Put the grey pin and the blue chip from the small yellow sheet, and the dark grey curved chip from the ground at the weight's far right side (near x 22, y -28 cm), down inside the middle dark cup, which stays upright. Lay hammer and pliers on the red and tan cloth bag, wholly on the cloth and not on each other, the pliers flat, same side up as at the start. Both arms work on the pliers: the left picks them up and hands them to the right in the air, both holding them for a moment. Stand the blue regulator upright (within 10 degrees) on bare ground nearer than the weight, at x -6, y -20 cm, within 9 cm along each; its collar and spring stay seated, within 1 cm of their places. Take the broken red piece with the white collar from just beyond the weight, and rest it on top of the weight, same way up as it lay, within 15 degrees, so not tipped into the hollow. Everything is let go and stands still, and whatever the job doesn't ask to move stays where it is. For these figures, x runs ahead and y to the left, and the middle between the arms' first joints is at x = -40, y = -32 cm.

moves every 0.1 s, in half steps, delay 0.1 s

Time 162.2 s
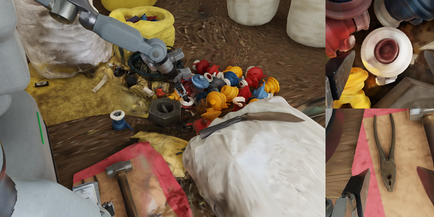C540 R452676351477572565594499534054e450536277 L528699507545589512519504402077e414588492

L504528502
L502528501
L501528507
L499518506500498500460
L498506504502498501460
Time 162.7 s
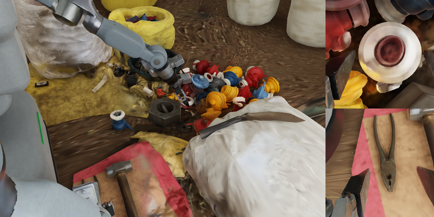C540 R452676351477572565594499534054e450536277 L528705507545588512519504402072e419587487

L501498503500500500460
L503500499500500500460
L503500499500500500460
L501488498
L501476498
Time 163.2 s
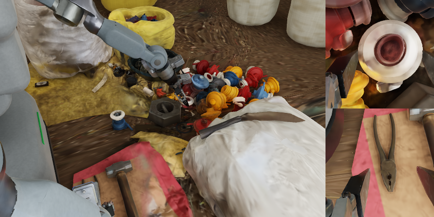C540 R452676351477572565594499534054e450536277 L528705508545589513520505402068e419587487

L503472493
L504472486
L501462487
L501452489e477488545
L503446488e480482544
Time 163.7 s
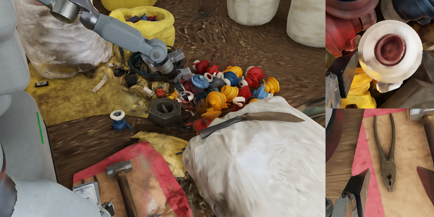C540 R452676351477572565594499534054e450536277 L527698508544589514520505402068e414587493

L508442488
L508464488
L509484491
L503498495
hold
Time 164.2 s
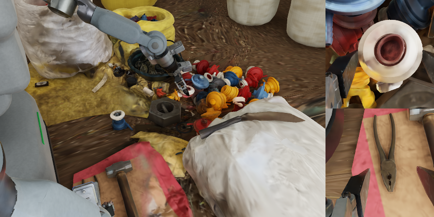C540 R452676351477572565594499534054e450536277 L528690507545588513519505402068e410585500

hold
L479498479
L457498460
L450504446
L456504447
L471502462e481496518
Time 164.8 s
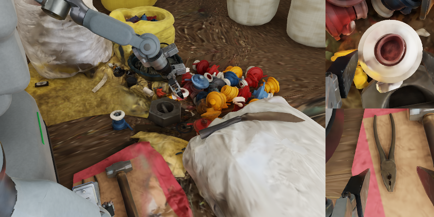C540 R452676351477572565594499534054e450536277 L520689501545588514520505402068e404587502

L480506476e494488517
L490508489
L495510491
L495516496
L494522495
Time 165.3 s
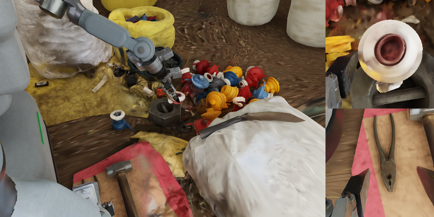C540 R452676351477572565594499534054e450536277 L516691496545588513520504402068e402587504

L495516497e509492504
L496508498e508490506
L502498505
L502498505
hold
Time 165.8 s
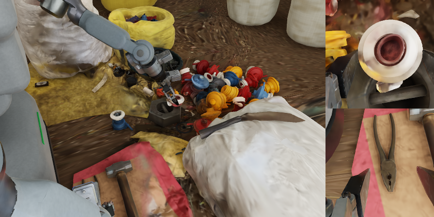C540 R452676351477572565594499534054e450536277 L515694496545589513519504402068e403586504

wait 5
L500500500501500498517
L500500500500500500517
L499502497500500500515
L499502497500500500505
hold
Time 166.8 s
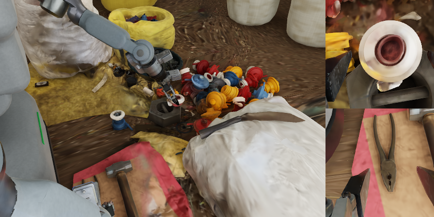C540 R452676351477572565594499534054e450536277 L516693496545588513520505402084e402586504

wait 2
L499474497
L498446499
L504432473498502499495
L510434450497506497495
L510460408495510496484e512490503
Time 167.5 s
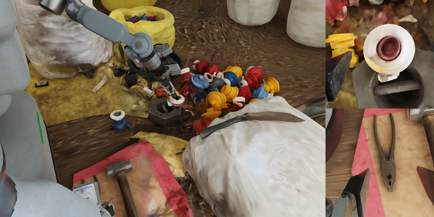C540 R452676351477572565594499534054e450536277 L515684494545589513519505402082e401585506

L506484392495510496486e522496490
L502498377497512497476
L501500375497512497483
L496514375496512498480
L494522378495512497488
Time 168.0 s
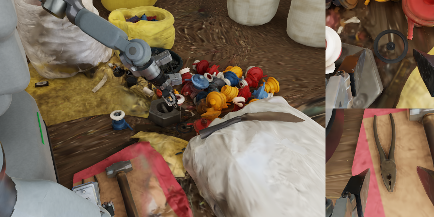C540 R452676351477572565594499534054e450536277 L516681466548587507511502401052e405587501

L494532385497510497489
L493540391496510498495e526518448
L491544401496510498494e527514451
L493544420498508499500
L493538439
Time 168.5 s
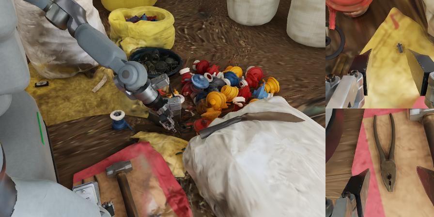C540 R452676351477572565594499534054e450536277 L516689437551586499502498400038e410592489

L494530451500504500500
L497518479
L495510496
L498502504
hold
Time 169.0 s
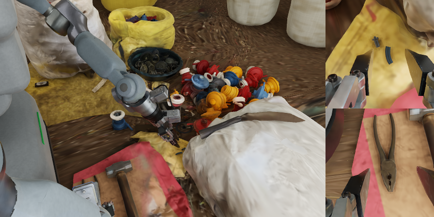C540 R452676351477572565594499534054e450536277 L515694429551586498499498400036e412594483

hold
hold
hold
L503522497500500500494
L506546496498500499494
L503552499499498502491
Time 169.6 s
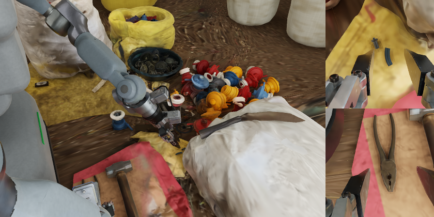C540 R452676351477572565594499534054e450536277 L516696428552585497499497400033e413594482

L499546506501498503494
L504532502
L501526503
L501522503
L501520503
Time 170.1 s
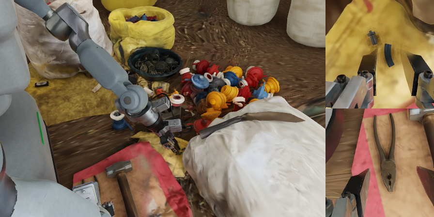C540 R452676351477572565594499534054e450536277 L517705428552586497499497400026e414595476

L499516502
L499512502
L499510502502498501493
L496510505502498501494
L493508506
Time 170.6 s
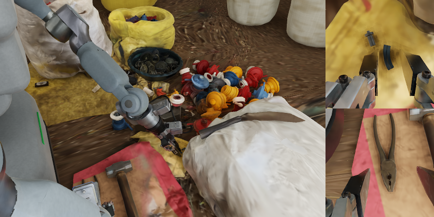C540 R452676351477572565594499534054e450536277 L518707428552585497500497400022e415596474

L494508504
L494508504
L494508504
L494506504499500502493
L494506504499500502493
L495506502499500502495
L494506499
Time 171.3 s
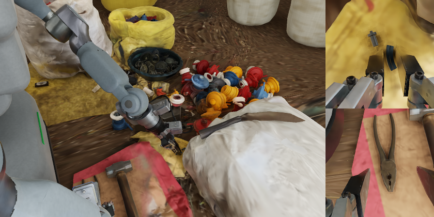C540 R452676351477572565594499534054e450536277 L518707428552585498500497400014e415596474

L494506499
L494506499
L494506499499500502495
L494506499499500502495
L493506497
L494506495
L494506495
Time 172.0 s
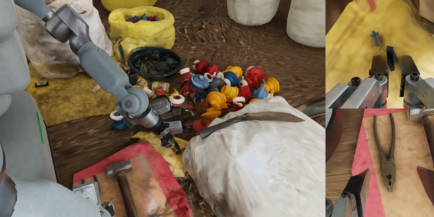C540 R452676351477572565594499534054e450536277 L518707429552585498500497400008e415596474

L494504495
L494504495499502502492
L494504495499502502492
L494504495499500502494
L494504495499500502494
L494504495499500502494
L494504495
L494504495
L494492495
L492478494
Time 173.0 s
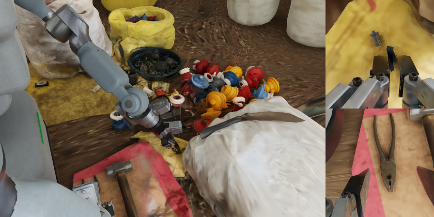C540 R452676351477572565594499534054e450536277 L517708429552585498500497400007e415596474

L500462500
L508450502
L513436501
L513428501
L516448499
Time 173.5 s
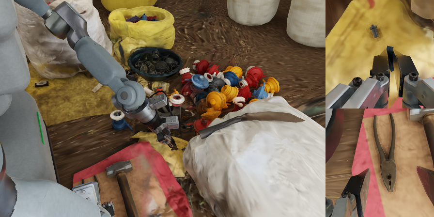C540 R452676351477572565594499534054e450536277 L514700428550587498500497400007e413595480

L516474499
L512488503
L513490506
L513490506
L513490506
L511492505
L507494503
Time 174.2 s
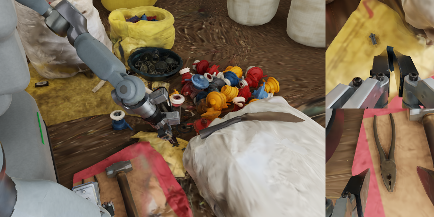C540 R452676351477572565594499534054e450536277 L515695428551586497500497400007e412594482

L504496502
hold
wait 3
L481484522501496498494
L461468541501492498494
L437460559501488498494
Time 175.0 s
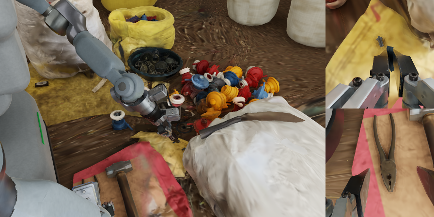C540 R452676351477572565594499534054e450536277 L514692432553585500503498400007e409594486

L428452561500486496494
L424456575500484496494
L425462582500484496494
L429474593500484496494e403492552
L433482597500484496494e403490543
